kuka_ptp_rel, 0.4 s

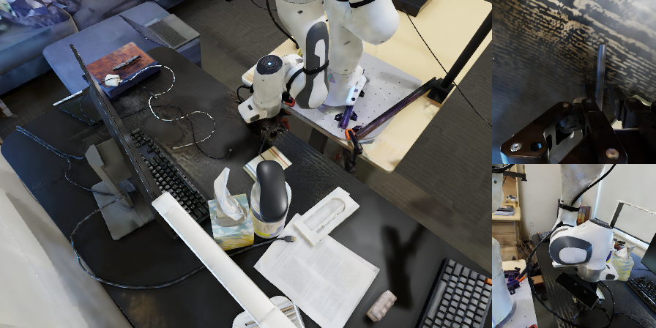R joints -16 17 3 -166 5 184 -41, 305 -78 21, -1 0 -100, -40 92 0, 22. Camera 860 320 951, -40 -35 -85, -66 75 0

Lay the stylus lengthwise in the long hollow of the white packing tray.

PTP_REL {A1 0.37, A2 0.07, A3 -0.58, A4 0.15, A5 -1.27, A6 -0.09, A7 1.22}
GRIP(0.0)
